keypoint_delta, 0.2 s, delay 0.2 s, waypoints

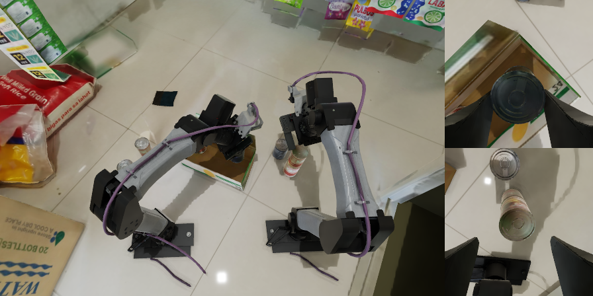R 238 680 394, -2 90 43, 97 -9 24, 82. L 37 722 402, 62 74 26, 38 1 -93, 53. Camera 900, -1 88 48, 100 2 0

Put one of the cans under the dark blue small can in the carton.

R508512490492502488500506496 L512494500500493518511490492
